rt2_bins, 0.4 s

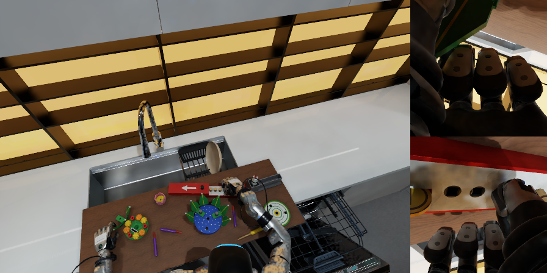R 399 -22 52, -8 51 -86, -96 -28 -8, 17, tips 14 -91 142, 11 -119 140, 12 -90 92, 28 -90 92, 44 -95 87. L 211 465 51, 56 -20 -80, 78 44 43, 21, tips -6 96 134, -8 129 134, 0 97 84, 14 99 85, 28 102 82. Camera -56 61 1038, 63 1 -78, 1 -100 -1

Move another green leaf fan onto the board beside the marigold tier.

0 128 129 143 128 128 128 195 128 128 128 128 128 128 128 128 128 128 128 128 128 128 128 122 130 137 128 128 128 183 128 128 128 128 128 128 128 128 128 128 128 128 128 128 128
